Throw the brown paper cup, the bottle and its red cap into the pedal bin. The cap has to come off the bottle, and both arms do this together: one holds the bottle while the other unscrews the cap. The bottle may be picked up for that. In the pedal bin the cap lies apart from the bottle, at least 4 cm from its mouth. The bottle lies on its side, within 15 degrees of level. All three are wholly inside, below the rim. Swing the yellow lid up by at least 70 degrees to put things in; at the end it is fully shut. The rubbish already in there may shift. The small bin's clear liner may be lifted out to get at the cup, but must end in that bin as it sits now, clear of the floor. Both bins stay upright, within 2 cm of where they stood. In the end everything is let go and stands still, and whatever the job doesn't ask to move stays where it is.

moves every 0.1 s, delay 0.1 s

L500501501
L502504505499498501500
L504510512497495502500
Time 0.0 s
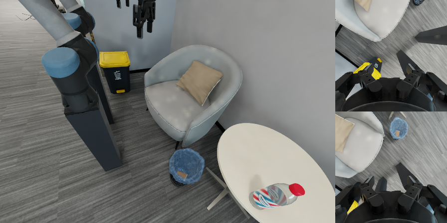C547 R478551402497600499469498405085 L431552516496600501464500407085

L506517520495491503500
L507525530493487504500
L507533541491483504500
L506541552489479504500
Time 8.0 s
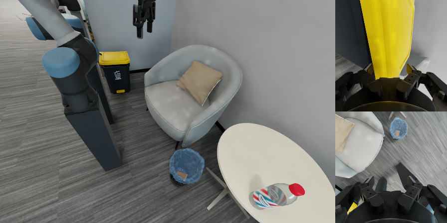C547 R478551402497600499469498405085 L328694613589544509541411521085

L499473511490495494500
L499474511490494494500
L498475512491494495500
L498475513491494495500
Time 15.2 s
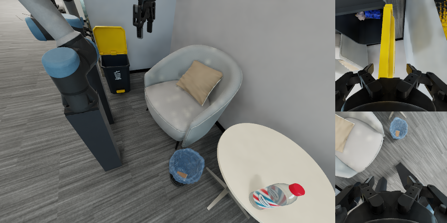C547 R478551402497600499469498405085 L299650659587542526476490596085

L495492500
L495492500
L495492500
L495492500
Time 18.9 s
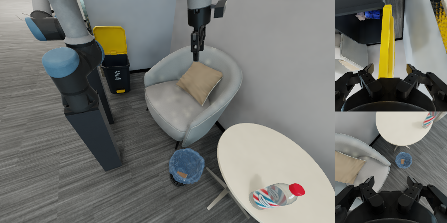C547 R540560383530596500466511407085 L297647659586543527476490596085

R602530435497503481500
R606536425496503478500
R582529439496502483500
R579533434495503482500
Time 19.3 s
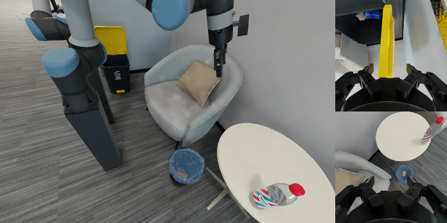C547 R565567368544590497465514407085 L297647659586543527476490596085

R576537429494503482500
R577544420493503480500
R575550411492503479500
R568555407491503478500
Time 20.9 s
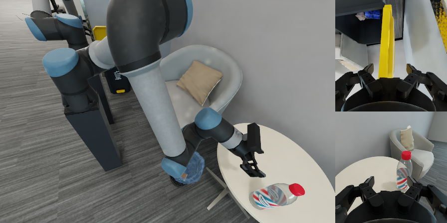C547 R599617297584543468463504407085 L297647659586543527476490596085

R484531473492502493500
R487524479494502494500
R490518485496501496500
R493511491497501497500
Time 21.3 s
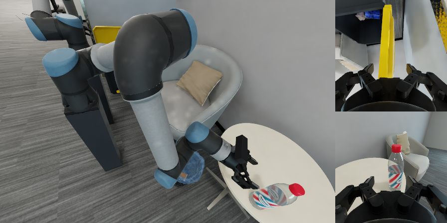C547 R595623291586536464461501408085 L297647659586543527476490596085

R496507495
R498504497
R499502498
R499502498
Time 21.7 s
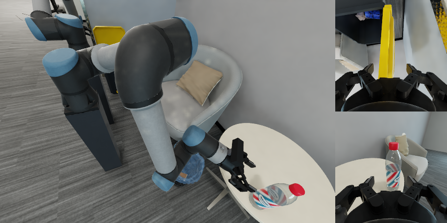C547 R594625290586534463461500408085 L297647659586543527476490596085

R500501499
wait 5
R504502497
R508503494
R512505492
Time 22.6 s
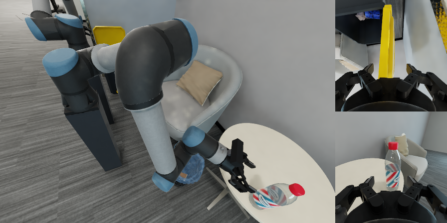C547 R595625289586534463460500408085 L297647659586543527476490596085

R514506490
R515507490
R516507489
R516507489
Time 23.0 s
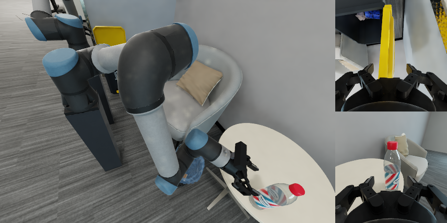C547 R598626286586534463460500408085 L297647659586543527476490596085

R517507489
R517508490
R517508490
R518508491
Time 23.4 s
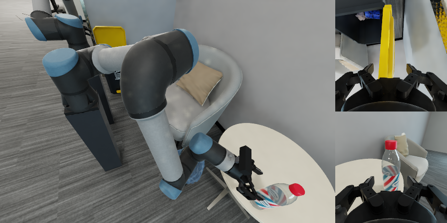C547 R602628284586534463460500408085 L297647659586543527476490596085

R518508492
R518508493
R519508493
R519508493
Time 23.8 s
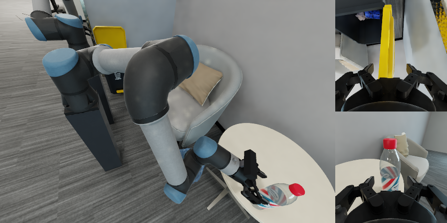C547 R606630281586534463460500408085 L297647659586543527476490596085

R519508493
R519508494
R519508494
R514506496
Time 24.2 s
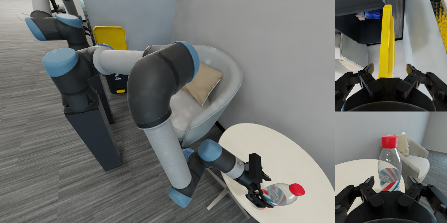C547 R611631279586534463460500408085 L297647659586543527476490596085

R513506496
R512506497
R511505497
R510505498
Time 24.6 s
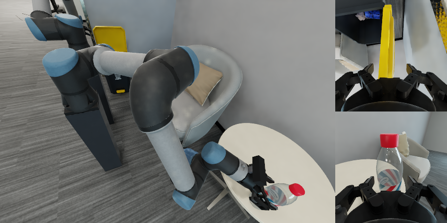C547 R614633278586534463460500408085 L297647659586543527476490596085

R508504499
R506503500
R504502500501500501460
R503502501501500501460
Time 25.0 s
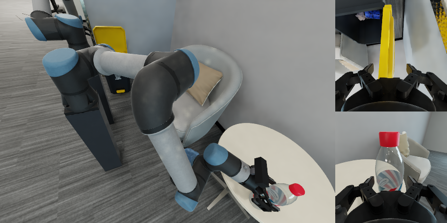C547 R615633277586534463460500408085 L297647659586543527476490596085

R502502501501500501460
R502501501
R501501501500499500460
R501500501500499500460
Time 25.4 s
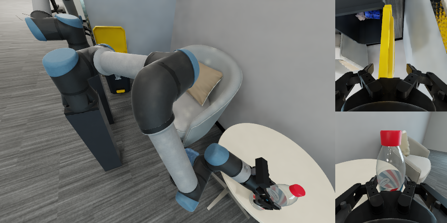C547 R616634277586535463460500408063 L297647659586543527476490596085

R500495501500500500460
R500489501500500500460
R500484500500500500460
R500479500
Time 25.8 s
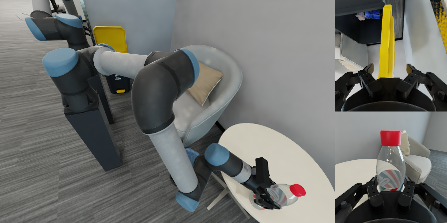C547 R616633278586535463461500408063 L297647659586543527476490596085

R500475500
R500473500
R500478500
R500483500
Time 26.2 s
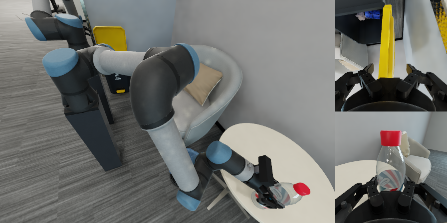C547 R616629278586535463461500408063 L297647659586543527476490596085

R500488499
R500491499
R500493499
R500496499
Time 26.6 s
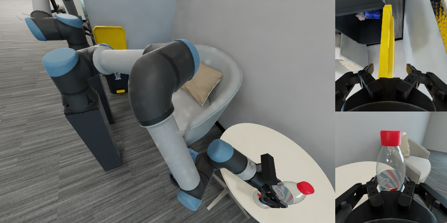C547 R616626278586535463461500408063 L297647659586543527476490596085

hold
hold
hold
hold
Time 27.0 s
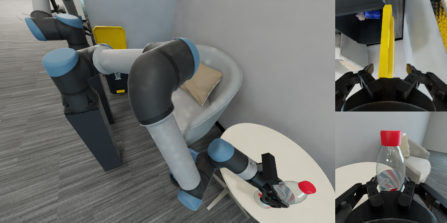C547 R616625278586535463461500408063 L297647659586543527476490596085

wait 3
R500501507
R499501525501496501490
R498500554502492502490
R494497589504487503490
R488493624505481504490
R489493606504484503490
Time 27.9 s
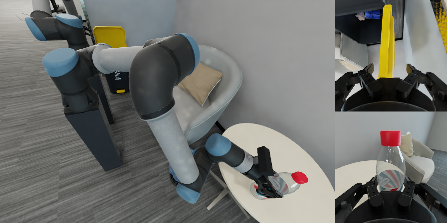C547 R615626292588537470467501405063 L297647659586543527476490596085

R479490628505481504490
R466487648506478504490
R469489622505482504490
R454486642505478504490
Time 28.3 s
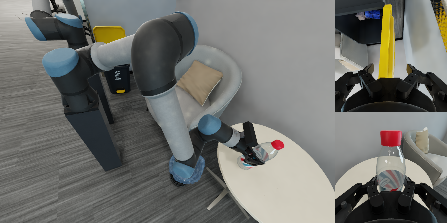C547 R610624323590541487483505402063 L297647659586543527476490596085

R463488606504484503490
R446485627505480504490
R457488596504485503490
R439484618505481504490
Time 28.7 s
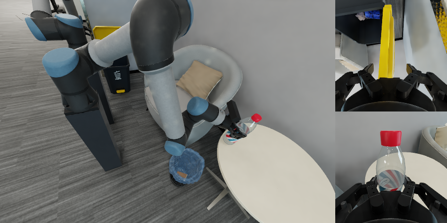C547 R599621352590544502498509400063 L297647659586543527476490596085

R451487590504485503490
R433484608504482504490
R418481618505480505490
R430484596504483504490
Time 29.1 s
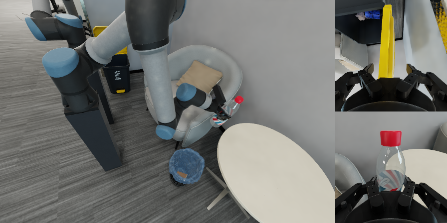C547 R585618376587547516512512401063 L297647659586543527476490596085

R421482599505482504490
R420483591504483504490
R423483583504484504490
R436486566503487503490
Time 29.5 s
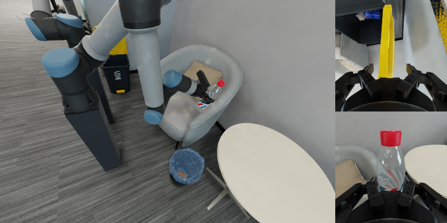C547 R566614399582549530526517405063 L297647659586543527476490596085

R455490544502491502490
R472493526501495501490
R485496514
R492497508
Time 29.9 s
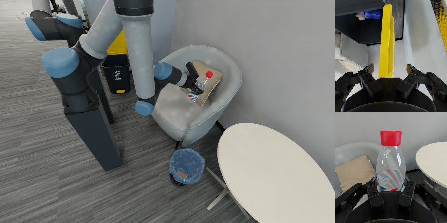C547 R556612409579550537532519407063 L297647659586543527476490596085

R496498504
R498498503
R499499502
hold
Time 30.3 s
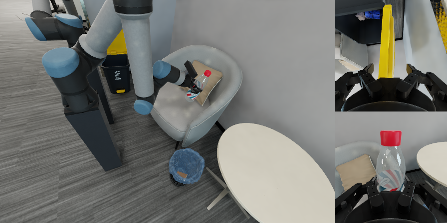C547 R555612410578550537532519407063 L297647659586543527476490596085

hold
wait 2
R500500504
R500501519500497499490
R499502542499493498490
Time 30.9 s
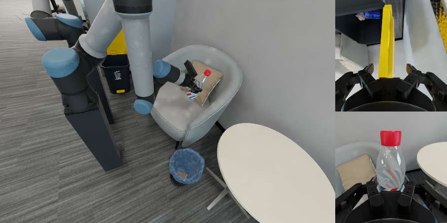C547 R555612411578550537532519407063 L297647659586543527476490596085

R497504570498488497490
R492506599497483496490
R483508627496478495490
R484507605497482496490
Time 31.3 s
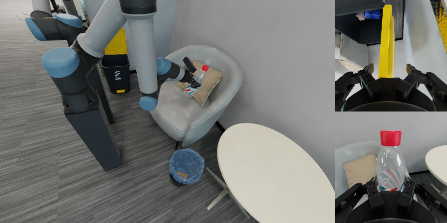C547 R554612429575548545543516411063 L297647659586543527476490596085

R473508623497480495490
R458509640498477494490
R463508614498481495490
R447509633499478494490
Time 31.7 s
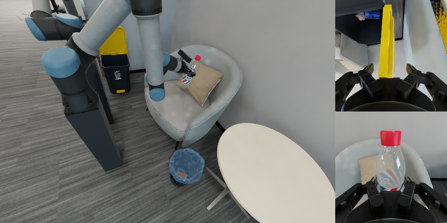C547 R547613460569546557558512420063 L297647659586543527476490596085

R458507598499484495490
R439508618499481494490
R451507589500485496490
R430507610500481495490
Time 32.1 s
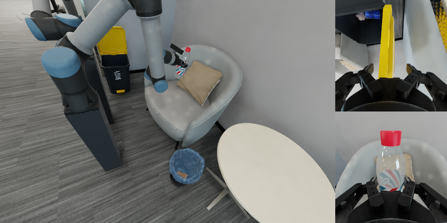C547 R535614487561543566571508430063 L297647659586543527476490596085

R409508625501478494490
R423507602501482495490
R405507610501480494490
R428506578501486496490
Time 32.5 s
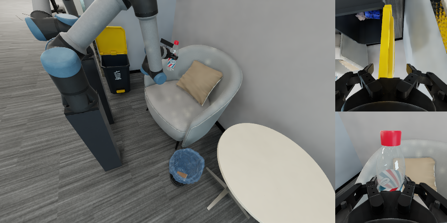C547 R516615513552540576581505442063 L297647659586543527476490596085

R414506584501484495490
R404506584502483495490
R422506566501487496490
R419506563502487497490
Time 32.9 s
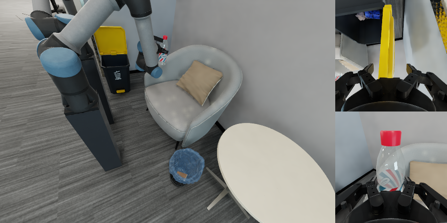C547 R495615533543537583588502453063 L297647659586543527476490596085

R426506553501488497490
R439505542501490498490
R457505529501493499490
R474505517500496499490
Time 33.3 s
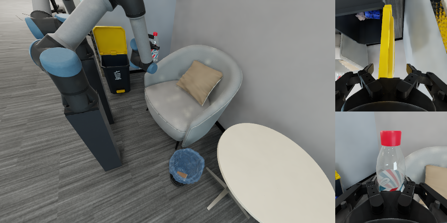C547 R478616545536535587592500462063 L297647659586543527476490596085

R486505509
R494504504
R497504502
R499504501
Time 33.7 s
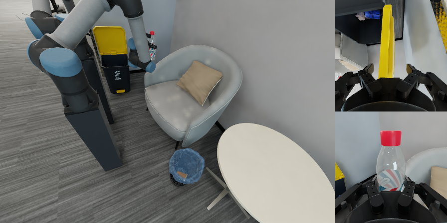C547 R475616547535534587593500463063 L297647659586543527476490596085

R500504501
R500503500
R500502500
hold
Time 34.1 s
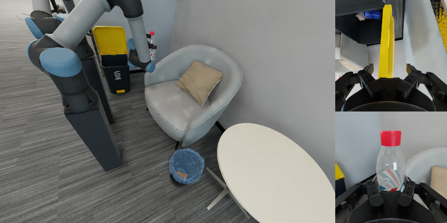C547 R475617547535535587593500463063 L297647659586543527476490596085

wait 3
L503490497501502502500
L508463490506507507500
L516430477511513513500
L523402463516519518500
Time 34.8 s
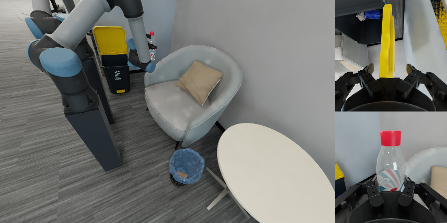C547 R475617547535535587593500463063 L298643658586545525479487597085

L527392453518521520500
L525406454516519518500
L519433464512514513500
L512459476507509508500
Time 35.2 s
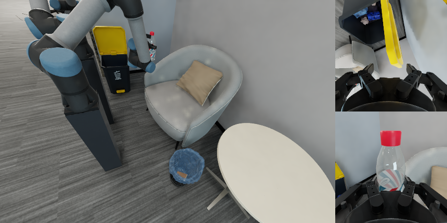C547 R475617547535535587593500463063 L304619648582555518498471596085

L507478487504505504500
L504489494502503502500
L503494497
L502497499
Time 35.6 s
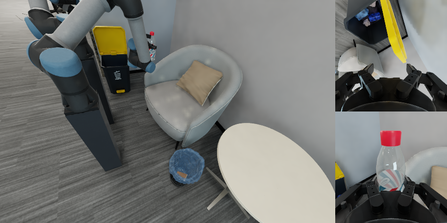C547 R475617547535535587593500463063 L305614645580557517503468595085

L501498499
hold
hold
L504500501500501500500
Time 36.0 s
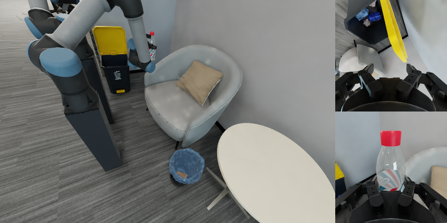C547 R475617547535535587593500463063 L306613644580557516504468595085

L517499503502504502500
L536497505504510504500
L560494507507518507500
L585491507510526510500
L609488505513535512500
